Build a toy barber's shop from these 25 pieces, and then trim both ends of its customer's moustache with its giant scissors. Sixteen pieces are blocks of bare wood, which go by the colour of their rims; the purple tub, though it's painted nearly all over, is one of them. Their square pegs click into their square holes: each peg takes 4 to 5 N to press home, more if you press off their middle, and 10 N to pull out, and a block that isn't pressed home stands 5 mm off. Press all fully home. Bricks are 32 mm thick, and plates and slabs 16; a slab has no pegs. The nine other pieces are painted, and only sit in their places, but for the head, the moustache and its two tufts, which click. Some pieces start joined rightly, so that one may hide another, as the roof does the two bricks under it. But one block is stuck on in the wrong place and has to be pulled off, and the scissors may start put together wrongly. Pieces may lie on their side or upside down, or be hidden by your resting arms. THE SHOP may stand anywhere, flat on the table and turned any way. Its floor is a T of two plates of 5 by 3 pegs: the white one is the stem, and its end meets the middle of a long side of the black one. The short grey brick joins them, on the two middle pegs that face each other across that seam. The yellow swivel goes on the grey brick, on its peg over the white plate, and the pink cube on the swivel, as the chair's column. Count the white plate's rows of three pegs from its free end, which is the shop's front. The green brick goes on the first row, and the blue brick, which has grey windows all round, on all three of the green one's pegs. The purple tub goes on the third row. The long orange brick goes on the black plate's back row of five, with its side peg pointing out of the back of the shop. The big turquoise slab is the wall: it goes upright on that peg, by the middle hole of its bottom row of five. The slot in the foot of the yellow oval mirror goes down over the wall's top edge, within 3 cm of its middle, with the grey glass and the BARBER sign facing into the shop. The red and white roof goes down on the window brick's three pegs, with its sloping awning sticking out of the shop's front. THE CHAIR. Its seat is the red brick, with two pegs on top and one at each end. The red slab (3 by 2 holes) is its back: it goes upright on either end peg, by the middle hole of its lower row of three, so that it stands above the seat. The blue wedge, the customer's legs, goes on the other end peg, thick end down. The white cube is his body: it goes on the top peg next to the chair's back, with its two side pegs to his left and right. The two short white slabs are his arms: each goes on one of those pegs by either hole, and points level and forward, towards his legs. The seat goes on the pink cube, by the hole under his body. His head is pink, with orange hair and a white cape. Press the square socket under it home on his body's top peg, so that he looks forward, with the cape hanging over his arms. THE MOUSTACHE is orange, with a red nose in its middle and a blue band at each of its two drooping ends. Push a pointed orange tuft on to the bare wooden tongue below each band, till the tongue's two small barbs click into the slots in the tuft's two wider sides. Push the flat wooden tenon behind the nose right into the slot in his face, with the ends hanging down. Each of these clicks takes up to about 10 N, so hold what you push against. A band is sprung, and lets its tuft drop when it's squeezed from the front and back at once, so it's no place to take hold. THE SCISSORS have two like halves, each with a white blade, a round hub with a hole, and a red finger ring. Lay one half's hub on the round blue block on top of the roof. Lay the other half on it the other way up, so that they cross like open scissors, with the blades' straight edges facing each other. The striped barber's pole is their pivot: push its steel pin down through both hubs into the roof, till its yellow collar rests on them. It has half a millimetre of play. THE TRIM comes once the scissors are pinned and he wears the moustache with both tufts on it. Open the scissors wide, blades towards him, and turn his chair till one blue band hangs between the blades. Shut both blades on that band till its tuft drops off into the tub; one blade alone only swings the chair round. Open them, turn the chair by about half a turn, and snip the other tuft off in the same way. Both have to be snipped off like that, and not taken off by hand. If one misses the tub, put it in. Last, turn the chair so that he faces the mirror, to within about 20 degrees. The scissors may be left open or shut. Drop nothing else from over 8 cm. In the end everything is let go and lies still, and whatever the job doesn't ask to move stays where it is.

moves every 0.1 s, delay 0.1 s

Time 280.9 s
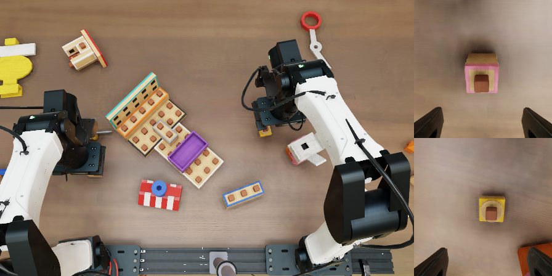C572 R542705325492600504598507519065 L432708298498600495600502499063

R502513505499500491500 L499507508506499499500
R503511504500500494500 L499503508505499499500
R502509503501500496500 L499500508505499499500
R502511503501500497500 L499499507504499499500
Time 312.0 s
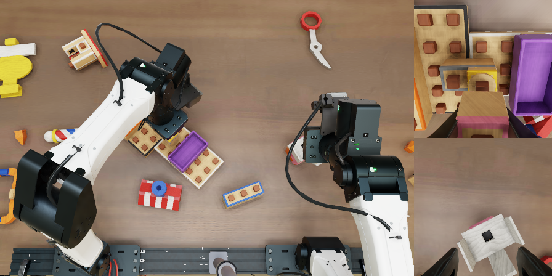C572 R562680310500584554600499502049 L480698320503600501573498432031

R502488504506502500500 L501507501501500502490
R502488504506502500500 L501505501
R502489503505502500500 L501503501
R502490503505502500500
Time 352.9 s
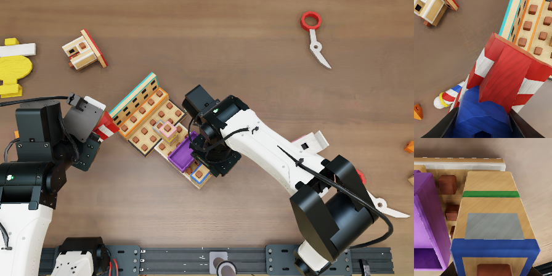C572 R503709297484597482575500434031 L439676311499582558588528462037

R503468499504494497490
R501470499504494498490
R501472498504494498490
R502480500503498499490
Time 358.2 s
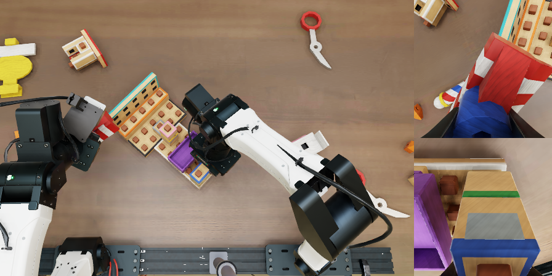C572 R503709298484597482574500433031 L439676311499582558588528462037

R499503501
R499504500
R499504499500499500490
R498504499
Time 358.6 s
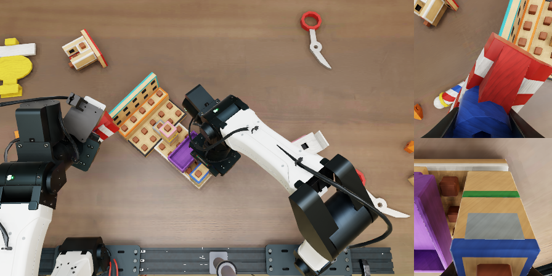C572 R503709298483597482574500433031 L439676311499582558588528462037

R498503499
R499503499
R499503500
R499503500
R499502500
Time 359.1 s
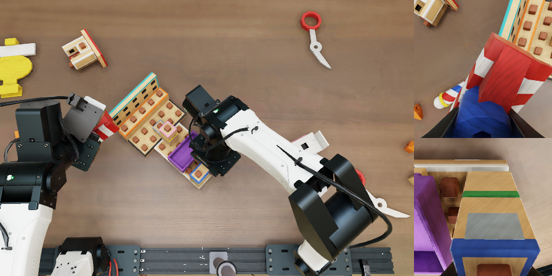C572 R503710298483597482574500433031 L439676311499582558588528462036

R499502499
R499502499
R499502499
R499502500
R499502500
R499502500
R499502500
R499502500
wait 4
R504507499500499497490
R508513499499499495490
R510520502501498493490
R512527505503498492490
R519531503502498488490
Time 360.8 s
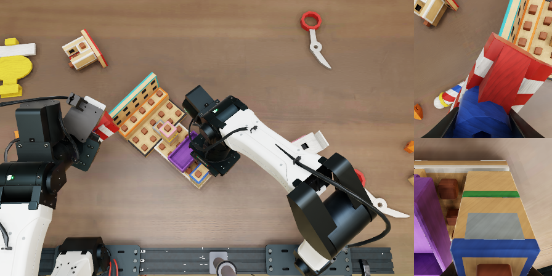C572 R502710298483597482574500433031 L439676311499582558588528462036

R527535500501498483490
R530533495498499482490
R533531491496499481490
R532530488495499482490
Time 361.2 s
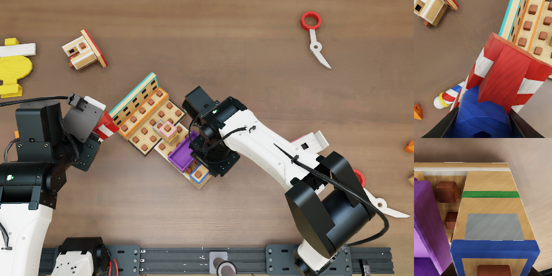C572 R502711298484597482574500433031 L439676311499582558588528462036

R530530485493500483490
R525529486493499486490
R521529488494499488490
R518528492496499489490
R515528497498498491490
R519529496498498488490
R524530494497499486490
R513513496499499493490
R500497500500500500490
R500497500
R500498500
R501498501
R501498501
R501498501
R501498501
R501498501
R501498501
R501498501
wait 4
R500498500500500500525
R500498500500500500525
R500498500500500500519
hold
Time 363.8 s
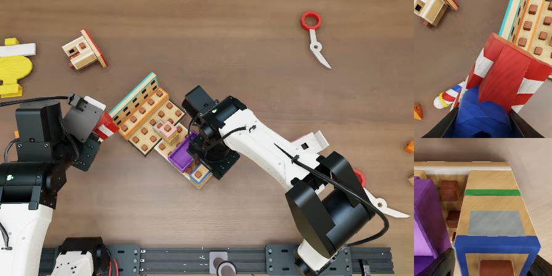C572 R502711298484597482574500433054 L439676311499582558588528462036

R505486502 L508503494495499501490
R509472504 L515505488491499502490
R509466505 L518506485489498502490
R518464508503501500500 L522503487488495501490
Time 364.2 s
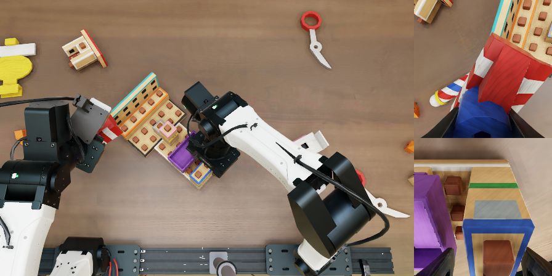C572 R502708299484597481574499433055 L441677310499583555587528460036

R526464509506502499500 L525499489488492500490
R528468509507502498500 L525498491489492499490
R531473513511504500500 L528498489489490498490
R534478516513505501500 L531499487487489499490
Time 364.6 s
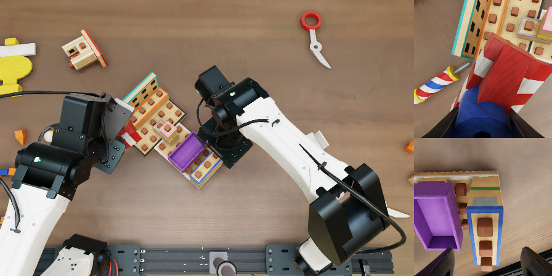C572 R509697303483598487571503430055 L452677307500589545587522456036

R534483516514506502500 L531499488487489499490
R534487516515506501500 L532499488487489498490
R531490515515505501500 L532500486487489497490
R532490517516506501500 L537499485486490496490
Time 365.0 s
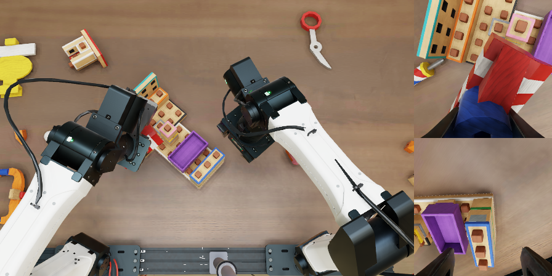C572 R520690308481598500565512425055 L464677305501594534590514458036

R522493514513504501500 L525500487489491498490
R523492513514504500500 L526501487488491498490
R526491512515505500500 L529500486487491499490
R529490510515506500500 L535499486486492498490
